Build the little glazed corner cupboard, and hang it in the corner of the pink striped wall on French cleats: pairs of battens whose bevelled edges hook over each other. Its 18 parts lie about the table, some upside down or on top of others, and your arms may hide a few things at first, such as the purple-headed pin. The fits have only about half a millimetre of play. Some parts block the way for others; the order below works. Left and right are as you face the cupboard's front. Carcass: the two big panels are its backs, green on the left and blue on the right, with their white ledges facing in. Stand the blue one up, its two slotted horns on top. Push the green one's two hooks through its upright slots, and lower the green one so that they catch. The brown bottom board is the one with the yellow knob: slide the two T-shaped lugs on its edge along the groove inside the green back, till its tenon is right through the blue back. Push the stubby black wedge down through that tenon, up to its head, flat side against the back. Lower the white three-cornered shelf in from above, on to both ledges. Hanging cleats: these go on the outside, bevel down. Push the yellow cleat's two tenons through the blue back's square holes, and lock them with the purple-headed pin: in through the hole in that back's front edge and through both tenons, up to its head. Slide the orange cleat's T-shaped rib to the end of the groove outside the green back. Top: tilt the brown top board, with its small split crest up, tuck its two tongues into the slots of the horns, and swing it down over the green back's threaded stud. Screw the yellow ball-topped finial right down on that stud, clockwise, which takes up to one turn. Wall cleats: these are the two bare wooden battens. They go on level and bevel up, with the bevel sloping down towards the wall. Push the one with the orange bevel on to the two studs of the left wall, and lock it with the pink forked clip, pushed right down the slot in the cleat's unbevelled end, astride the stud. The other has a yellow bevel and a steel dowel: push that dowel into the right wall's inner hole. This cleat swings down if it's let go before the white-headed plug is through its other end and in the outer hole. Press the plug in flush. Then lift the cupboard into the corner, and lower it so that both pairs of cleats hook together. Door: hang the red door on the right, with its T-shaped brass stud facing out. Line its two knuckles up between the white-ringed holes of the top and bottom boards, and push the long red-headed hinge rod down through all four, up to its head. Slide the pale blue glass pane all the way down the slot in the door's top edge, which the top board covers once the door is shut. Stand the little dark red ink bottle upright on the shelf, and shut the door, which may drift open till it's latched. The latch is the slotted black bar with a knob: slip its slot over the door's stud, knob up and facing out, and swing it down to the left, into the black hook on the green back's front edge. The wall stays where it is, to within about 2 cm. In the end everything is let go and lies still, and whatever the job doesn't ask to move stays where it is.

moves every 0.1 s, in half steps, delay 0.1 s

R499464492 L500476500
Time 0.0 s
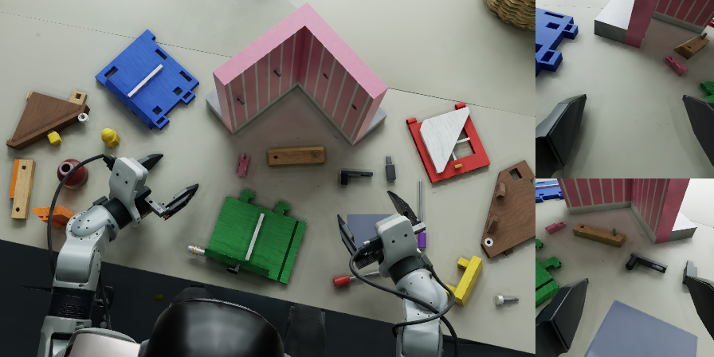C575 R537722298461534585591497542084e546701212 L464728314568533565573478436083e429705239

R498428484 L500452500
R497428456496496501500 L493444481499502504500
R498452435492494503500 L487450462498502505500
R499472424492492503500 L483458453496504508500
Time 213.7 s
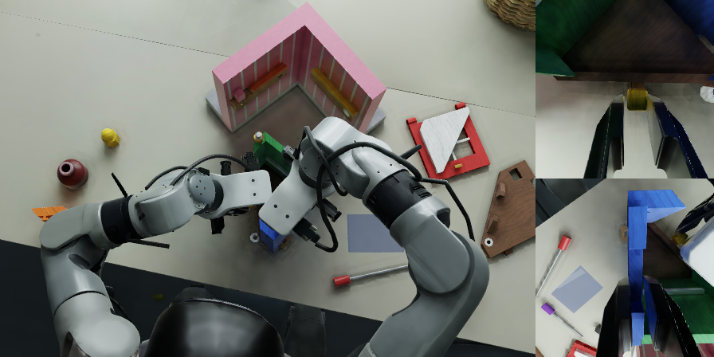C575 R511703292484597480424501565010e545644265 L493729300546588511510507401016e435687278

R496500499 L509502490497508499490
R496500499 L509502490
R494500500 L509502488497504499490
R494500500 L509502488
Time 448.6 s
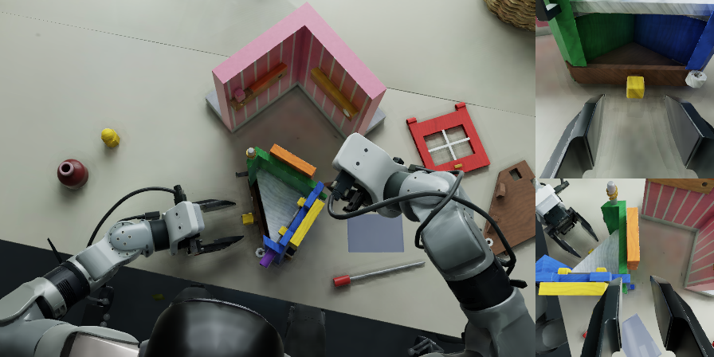C575 R521691301439571536552502585023e565663246 L488727292594526523524499403050e417693251

L482494498
L483494500
L482494498
L485494501
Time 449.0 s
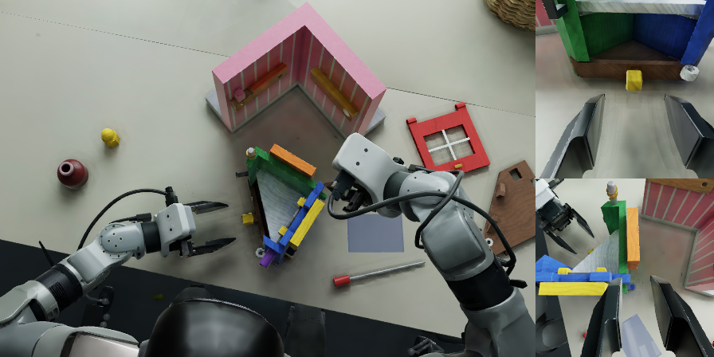C575 R521691301439571536552502585023e565663246 L485726291594526523524499403050e416691250

L492496501
L497498503
L496500501
L496500501
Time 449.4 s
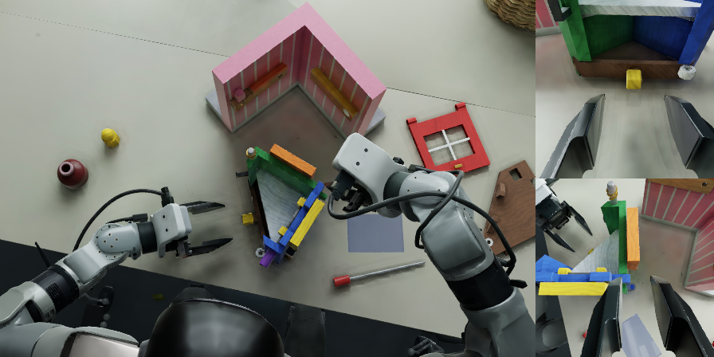C575 R521691301439571536552502585023e565663246 L485725291594526523524499403050e415691250

L496500501
hold
hold
hold
R526512495497516499519 L503486503513504508500
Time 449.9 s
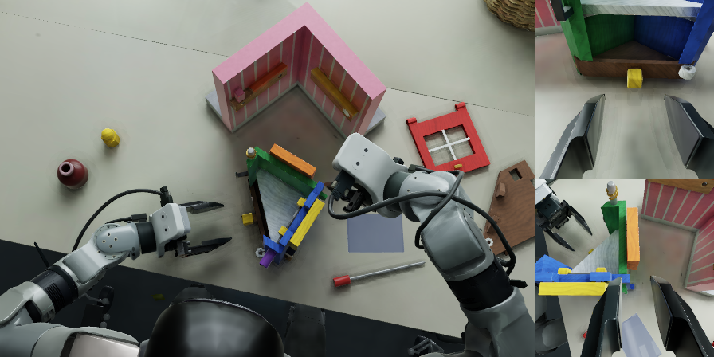C575 R521691301439571536552502585023e566663244 L484725291594526524525499403050e415689250

R554524490494530496519 L505472507525510517500
R569530486492538496512 L507462508536514523500
R566526487495538498500 L509460507538514523500
R566526487495538498500 L511458507538514523500
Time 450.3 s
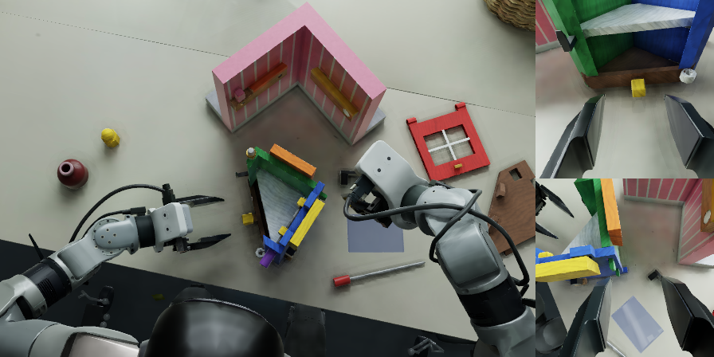C575 R531695299448574543567504574041e567663239 L485720292593530523519514403050e413686252

R564524488495538498500 L510458509538514525500
R562522491496538499500 L508460510538514525500
R565524492496538499500 L508460512538514525500
R567524491497540499500 L507460513538514525500
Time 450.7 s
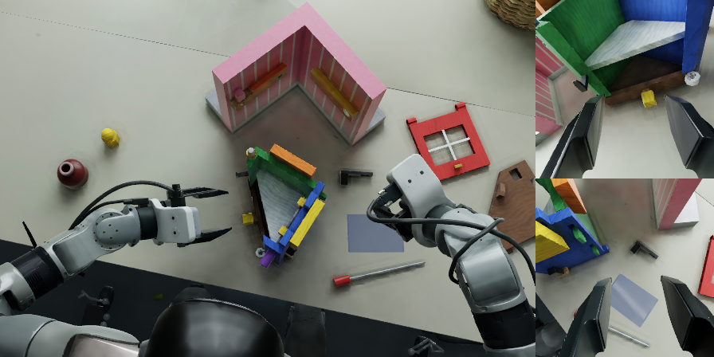C575 R544702295462578550584506554041e569662231 L486712293589539522505539408050e411678255

R569524492497540499500 L507460513538514525500
R569522492497540499500 L505460513538512525500
R569522492497540499500 L505460513538512525500
R571526490495540498500 L503460516538512525500
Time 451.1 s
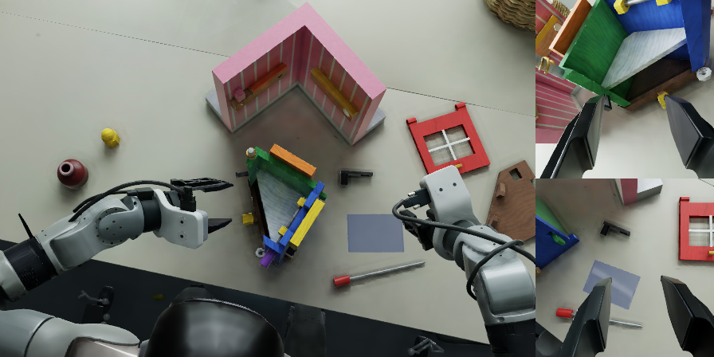C575 R555706293475580554594505535041e569661227 L488706295586546523493555417050e411673257

R571526490495540498500 L502460516540512524500
R573526491495542498500 L502460518540512524500
R576528486495542498500 L500460519541512526500
R576530486495542498500 L501458521540512524500
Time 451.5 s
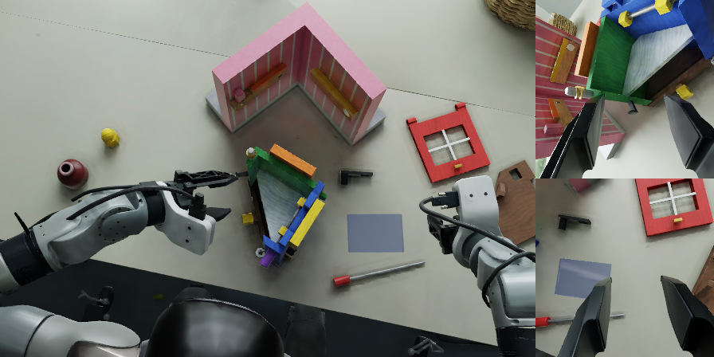C575 R569712291492583556600504508041e569662225 L489698296581552526475571435050e412668260

R573532485493542498500e501526502 L499460522541510526500
R574532487493542498500e500530506 L499460522540510524500
R576534480490542497500 L498460524538508525500
R581532478490544495500 L497458527538508525500
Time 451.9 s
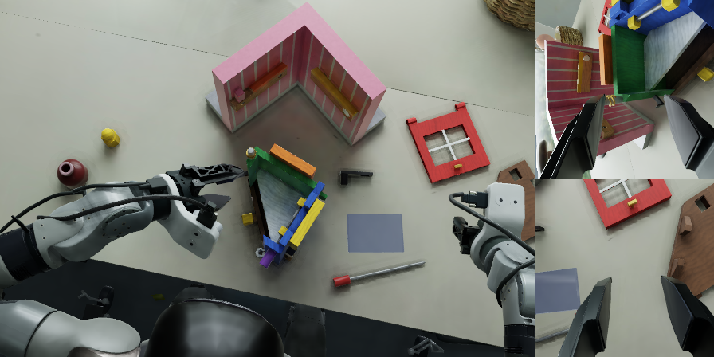C575 R581717290506584553599503484041e569665226 L490691298576557531459579454050e413665263

R579536476490542497500 L497456527540508524500
R553528481493528498500 L498458524538508525500
R528516484495514498500 L498460524538508523500
R509506490 L500458525538508523500
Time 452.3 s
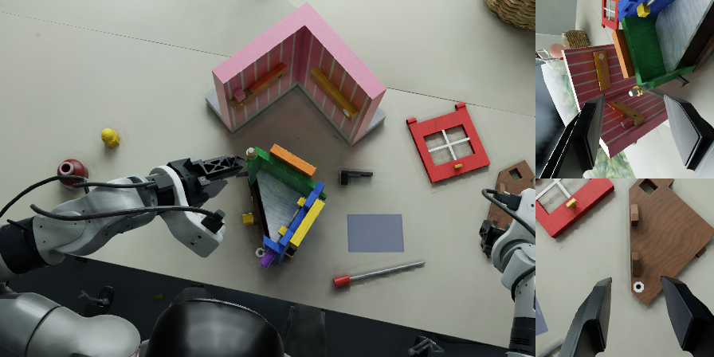C575 R591721287517586548594501465041e569668227 L490683300571559539445580477050e415663266

R502504495 L499460526538508523500
L499456526538510523500
L499458526538508523500
L500456525538510523500
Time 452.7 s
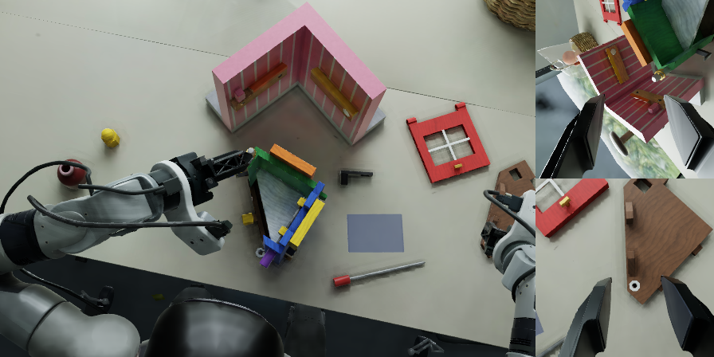C575 R591721287517586548594501465041e569668227 L491677302567560545434575497050e417662269

L500456525538508523500
L499456526538508523500
L499454526538508523500
L499454526535508522500
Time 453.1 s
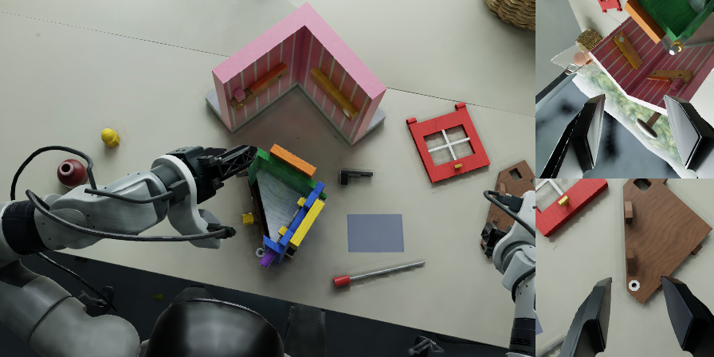C575 R591721287517586548594501465041e569668227 L492670304563558552425564519050e420659272

L500454525535508522500
L500456525535508520500
L500460523531506517500
L497468522524504515500
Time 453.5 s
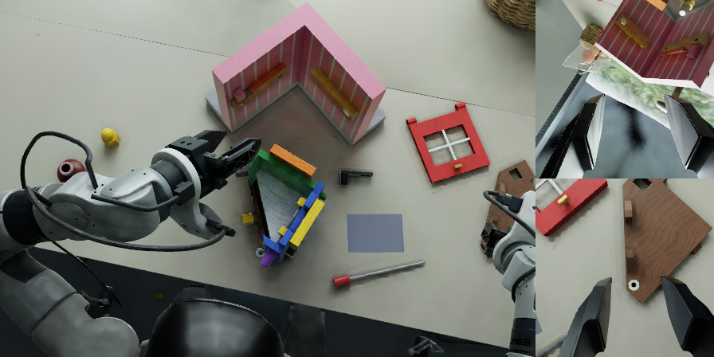C575 R591721287517586548594501465041e569668227 L492663306560554559420548537050e423656275

L498478518515502507500
L500480517513500506500
L499478515513500506500
L502472516515502507500
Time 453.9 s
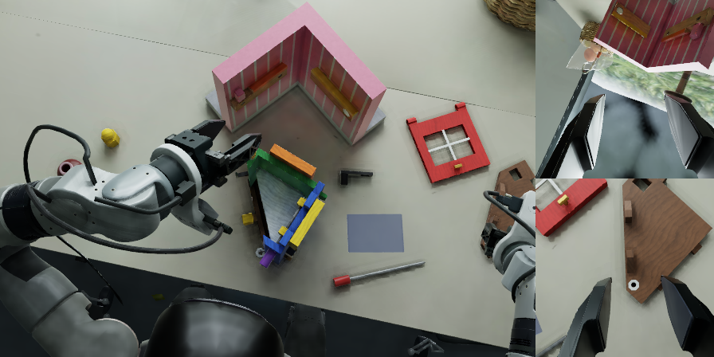C575 R591721287517586548594501465041e569668227 L492660307558552562419537545050e424654276

L500474517515502507500
L500476517515502505500
L499480515511498502500
L500486511508498499500
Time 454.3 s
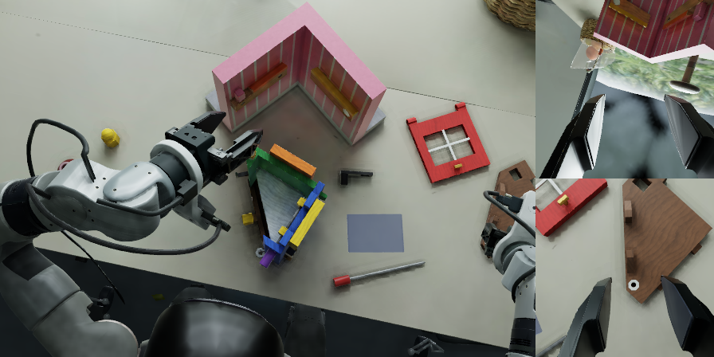C575 R591721287517586548594501465041e569668227 L492657308558550564419530550050e425653277

L500488511
L499490509
L499490509
L500490511
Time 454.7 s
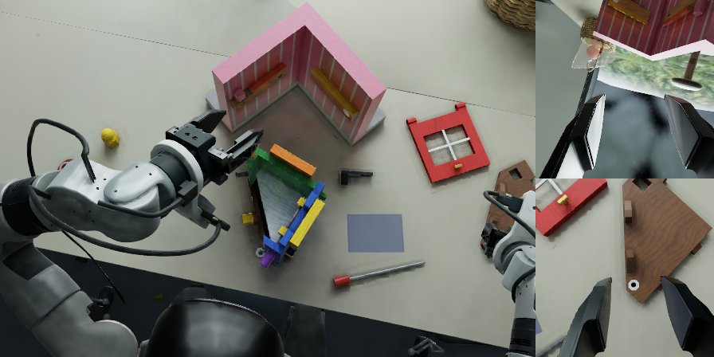C575 R591721287517586548594501465041e569668227 L492657308558550565419529551050e425653277

L499490509
L500492506
L501496502
hold
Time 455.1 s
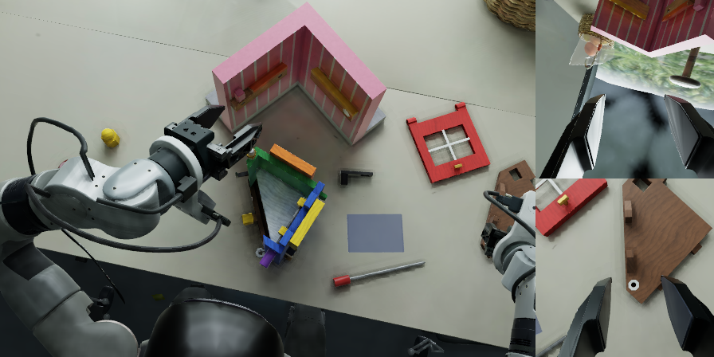C575 R591721287517586548594501465041e569668227 L492656310557549566418529550050e425653277

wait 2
R505514507
R508524512
R508524512
R507522508
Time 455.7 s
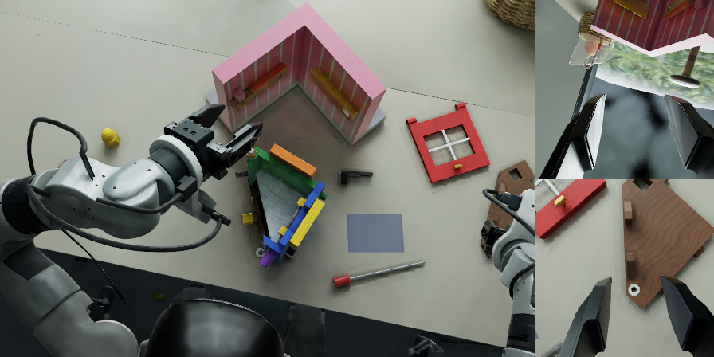C575 R592724288517586548594500465041e568670229 L492656310557548566418530550050e425653277

R503520509
R502518512
R502516512
R502516512
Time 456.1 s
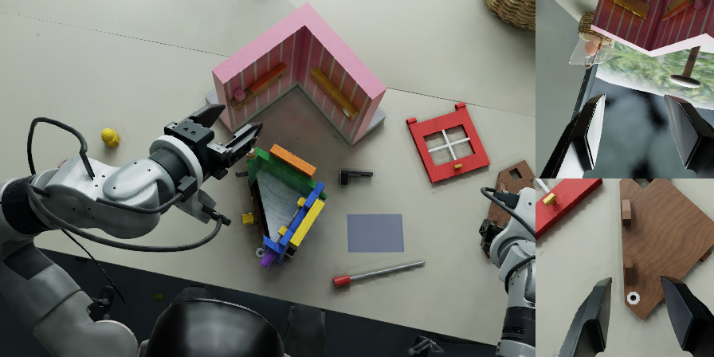C575 R592727289518586547594500465041e568672231 L492656310558548566418530550050e425653277

R501512508
R503512508
R501512510
R501510508
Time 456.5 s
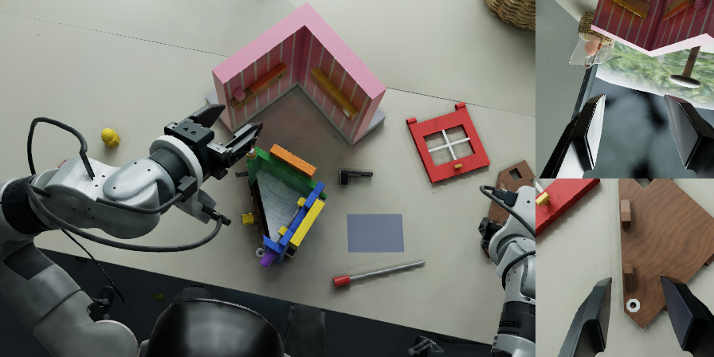C575 R593729290518586547594500465041e567673232 L492656310558548566418530550050e425653277

R499506504
R499502503
R498500505
R498500505
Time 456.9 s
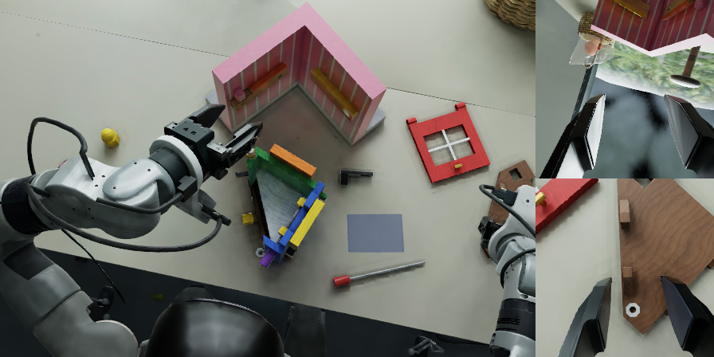C575 R593730291518586547593500464041e567674233 L492656310558548566418530550050e425653277

R497502503
R497500503
hold
R498500501500498500460
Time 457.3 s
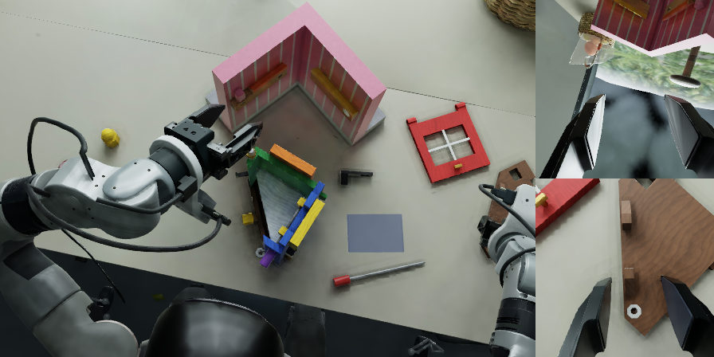C575 R593730291518586547594500465041e567674233 L492656310558548566418530550050e425653277

R500500500500498500460
R500500500500500500472
R502500499500500500492
R500500500500500500493
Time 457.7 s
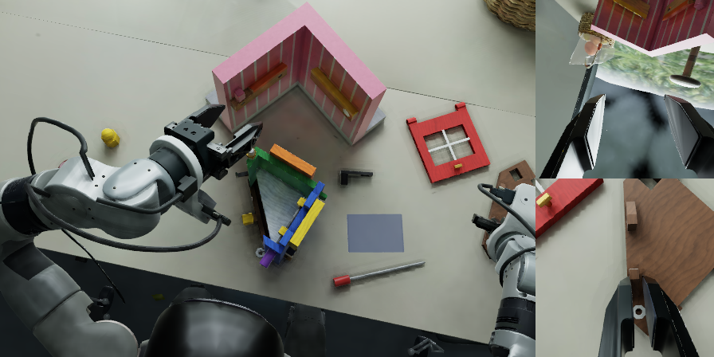C575 R593730291517586548594501466008e567674233 L492656310558548566418530550050e426653277

R500500500500500500493
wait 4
R503486497 L513508512501500502496
R506474494499502498493 L526518527
R497450497504498501493 L519516525
R487434505510496505493 L504508518
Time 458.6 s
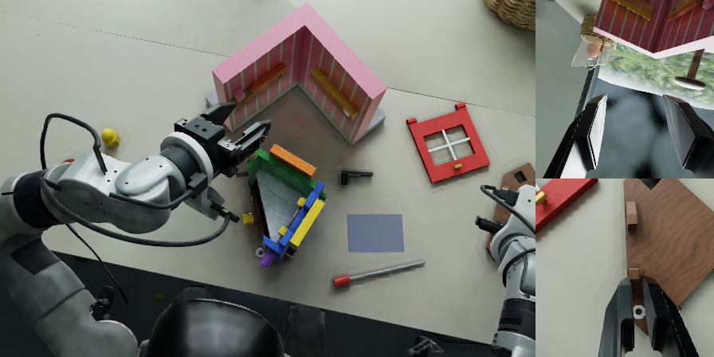C575 R594728290518587547594499466008e568672232 L496658311558549565419529551047e428654279

R468434511519488512493 L496502508
R453442517528482520493 L498502505
R443444520533478522493 L497502503
R442436527540478522493
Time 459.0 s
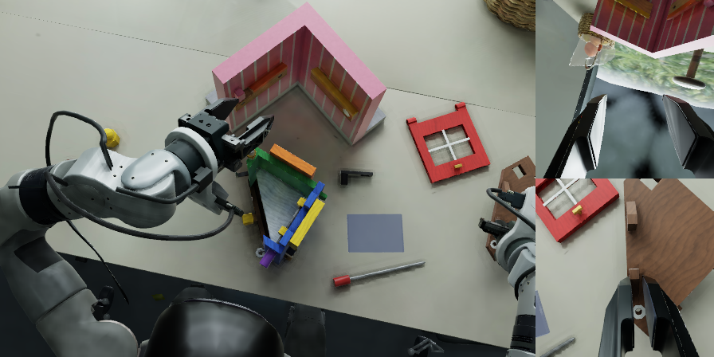C575 R588719290507583556596510473008e568667226 L496658313558548566418529550047e429654280

R440432528540478522493
R440430528542478523493
R436426529542478523493
R436424529542478523493
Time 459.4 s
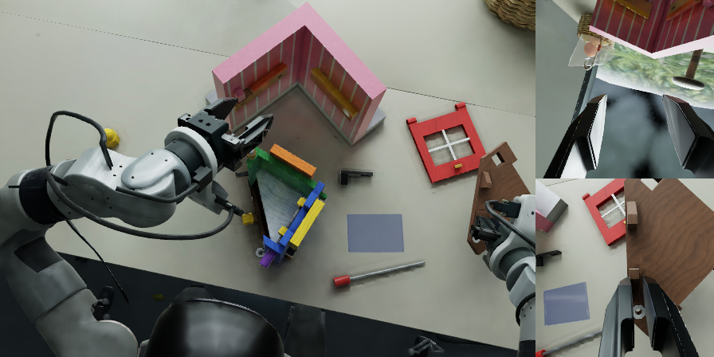C575 R578711291489571570595527488008e568664220 L496658313557549566418529550047e428654280

R435420527542478521493e495516474
R434420523542480521493e496528476
R434424517539480520493
R434426513536478519493
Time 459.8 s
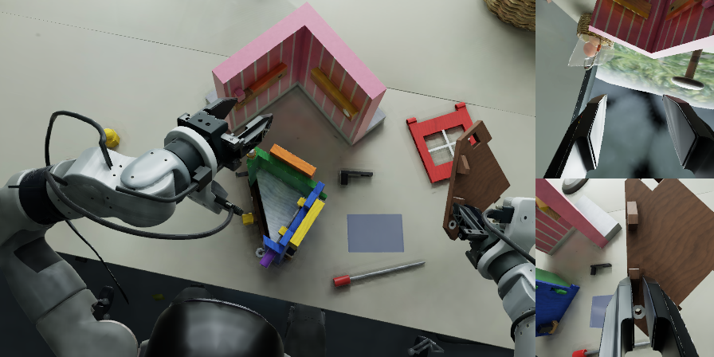C575 R567701294471552581591541506008e567667215 L496658313557549566418529550047e428654280

R432426511536478519493
R429430508535480522493
R449450505524486515493e494534494
R449450505524488515493e493538498
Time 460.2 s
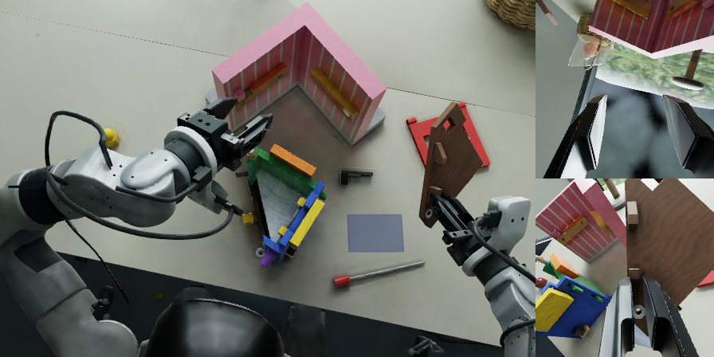C575 R555691296457532584584548524008e566671213 L496658313557549566418529550047e428654280

R444452505524486515493
R448458502519488512493
R443454505520486514493
R436452506523486517493
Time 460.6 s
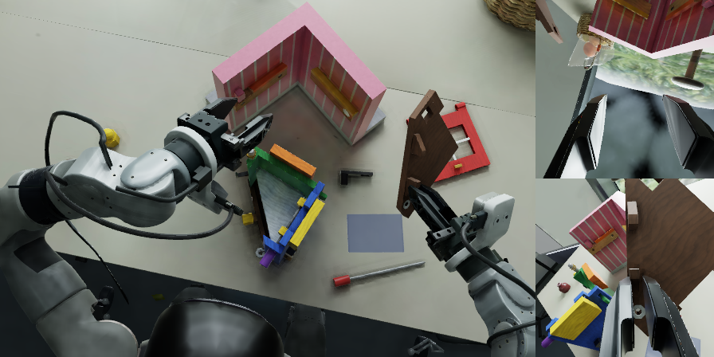C575 R548685297450521584579550534008e565676213 L496658313557549566418529550047e428654280

R436454506523486517493e491540516
R432458507521488516493e488544521
R429460510518486515493
R427464509517486513493
